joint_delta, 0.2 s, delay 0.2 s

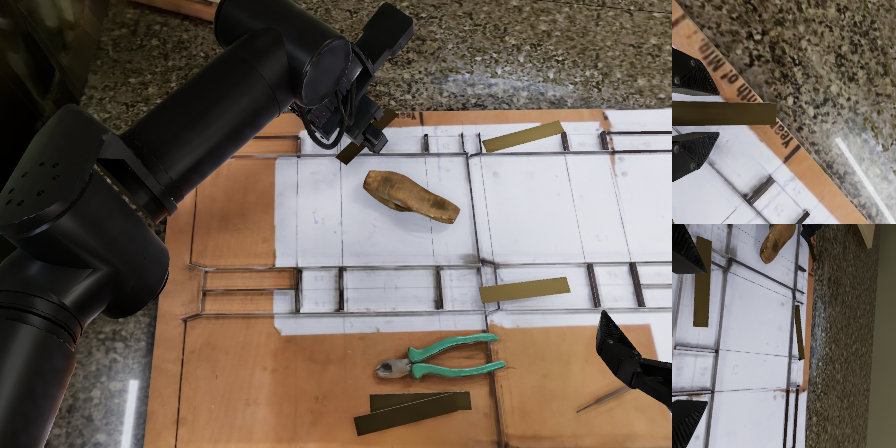R joints 22 -8 -30 -153 9 68 53, 368 -330 134, 78 23 -59, 27 -96 -2, 103. L joints -76 4 -68 -43 66 68 5, 617 18 31, 29 -19 -94, -56 -83 0, 34. Camera 170 6 776, 37 5 -93, 12 -99 0

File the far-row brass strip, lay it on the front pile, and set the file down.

L496496495508502499496466
